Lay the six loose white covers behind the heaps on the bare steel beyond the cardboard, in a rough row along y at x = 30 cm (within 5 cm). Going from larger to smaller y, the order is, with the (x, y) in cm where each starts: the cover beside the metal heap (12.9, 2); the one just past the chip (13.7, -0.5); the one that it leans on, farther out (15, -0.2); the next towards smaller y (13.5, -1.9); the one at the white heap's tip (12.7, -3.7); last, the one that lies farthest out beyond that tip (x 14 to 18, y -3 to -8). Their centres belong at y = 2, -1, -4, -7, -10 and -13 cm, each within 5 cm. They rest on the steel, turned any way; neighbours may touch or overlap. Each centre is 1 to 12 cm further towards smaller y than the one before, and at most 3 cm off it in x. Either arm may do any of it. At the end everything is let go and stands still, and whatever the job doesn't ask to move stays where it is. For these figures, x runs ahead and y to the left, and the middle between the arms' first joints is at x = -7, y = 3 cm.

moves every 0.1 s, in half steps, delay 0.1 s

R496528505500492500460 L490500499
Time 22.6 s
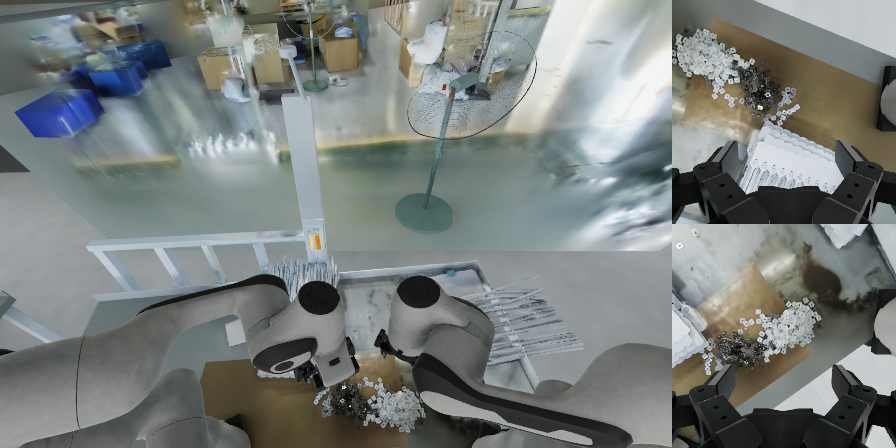C545 R534696318504600498584496446085e630608256 L485695314498600498409497458085e379607267

R492558512499484502460 L482500497
R491580518499484502460 L474500497
R490576520501488502460 L474500497
R489562516502488501461 L478500498
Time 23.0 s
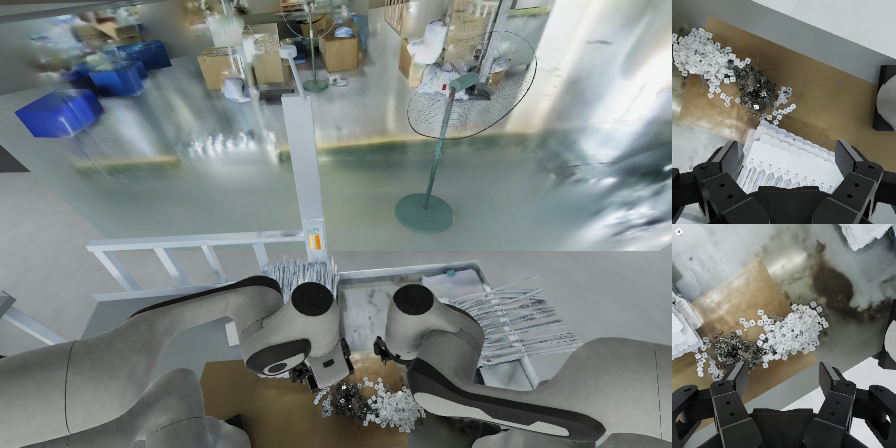C545 R533707321503600498589497454059e625606260 L482695314498600498409497458085e376608265

R490564514502488501470 L478500498
R489570516499488502479 L475500499
R491568518499488502488 L475500499
R491568516499488502500 L476500498
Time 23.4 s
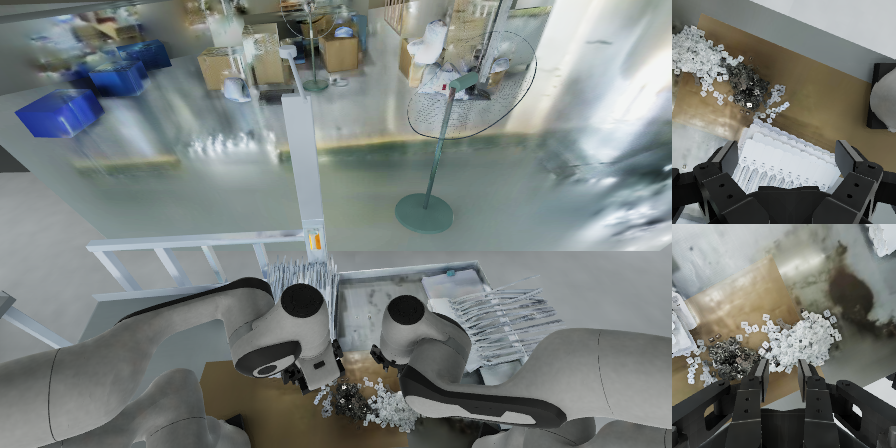C545 R531721324502600499592497462026e617602266 L477695313498600498409497458085e372611263

R489568516502488501500 L478500498
R489568516501488502500 L478500498
R491568516499488502500 L475500499
R489568518499488502500 L476500498
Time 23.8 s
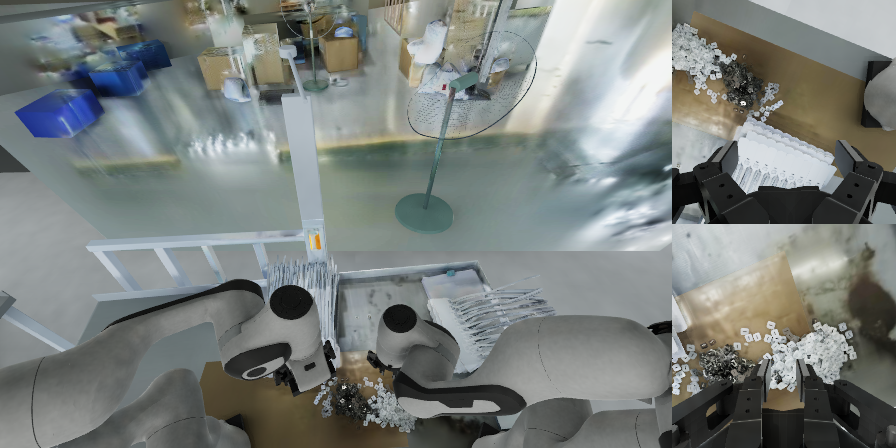C545 R530735327502600499595498470024e605600274 L473695312498600498409497458085e368614261

R489568516500488500500 L476500498
R488566515501488502500 L478500498
R490558514499490502500 L480500499
R492550512499492502500 L482500499
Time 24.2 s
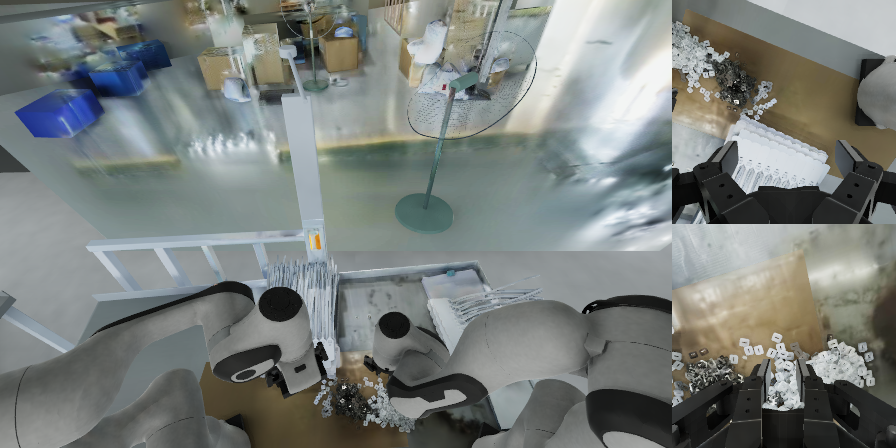C545 R528748330501600500598499478024e591601283 L469694312498600498409497458085e364618259

R491540510500494500500 L485500500
R492524506 L489500501
R495520505500494500500 L491500502
R496518505499492502500 L492500500
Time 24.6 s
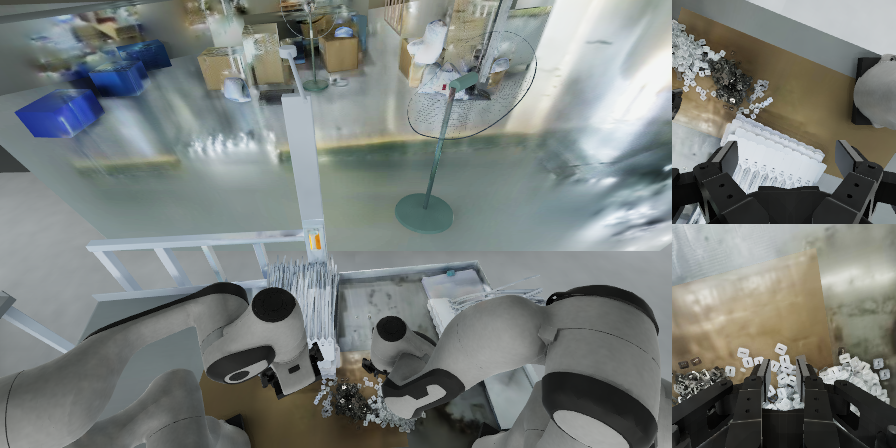C545 R527756331501600500598499483024e582603289 L466694311498600498409497458085e361620258

R496520505 L492500500
R497518503500496500500 L492500500
R495516503 L493500502
R495516505500496500500 L493500502
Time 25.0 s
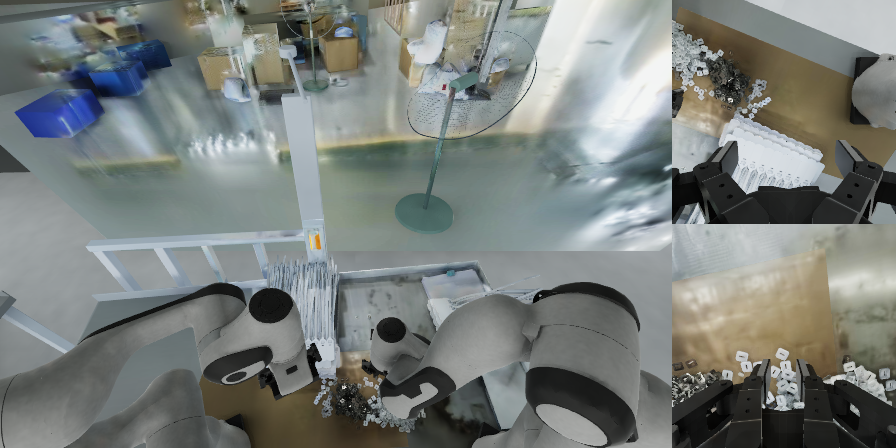C545 R527759332500600500599500486024e579604290 L465694311498600498409497458085e360621257

R496516505499494502500 L494500500
R496512505 L494500500
R497506503
hold
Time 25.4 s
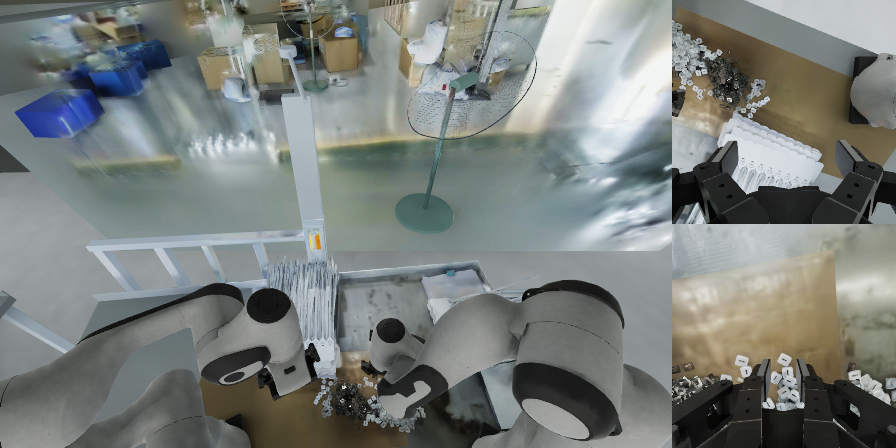C545 R526762333500600499599500489024e575606292 L464694311498600498409497458085e360622257

hold
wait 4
R501510502
R503520505
R504524507
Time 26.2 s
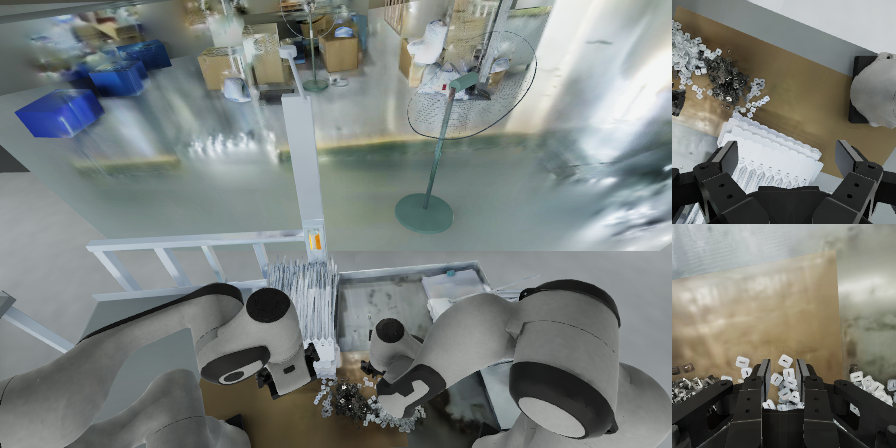C545 R526763333500600499599500489024e574606293 L464694311498600498409497458085e360622256

R502518507
R499506504
R499506502
R500510500
